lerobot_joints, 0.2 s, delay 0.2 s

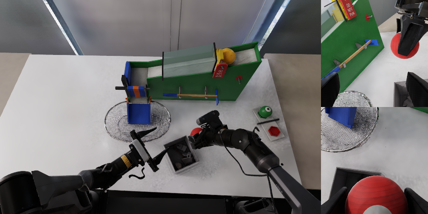R joints 24 75 -42 38 36 -36, 257 -113 160, 34 49 -81, 57 -79 -24, 65. L joints -57 79 -11 -5 -57 18, 214 33 197, 65 -75 -14, -74 -58 -34, 82. Camera 3 0 875, 46 5 -89, 6 -100 -2
{"right_j1.pos": 23.5, "right_j2.pos": 75.0, "right_j3.pos": -41.9, "right_j4.pos": 37.5, "right_j5.pos": 36.2, "right_j6.pos": -36.5, "right_grip.pos": 65, "left_j1.pos": -56.6, "left_j2.pos": 79.4, "left_j3.pos": -11.2, "left_j4.pos": -5.3, "left_j5.pos": -57.3, "left_j6.pos": 18.1, "left_grip.pos": 82}

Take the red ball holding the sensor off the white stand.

{"right_j1.pos": 32.1, "right_j2.pos": 78.6, "right_j3.pos": -48.2, "right_j4.pos": 42.9, "right_j5.pos": 34.0, "right_j6.pos": -41.4, "right_grip.pos": 54, "left_j1.pos": -56.5, "left_j2.pos": 79.4, "left_j3.pos": -11.3, "left_j4.pos": -5.2, "left_j5.pos": -57.3, "left_j6.pos": 18.0, "left_grip.pos": 83}
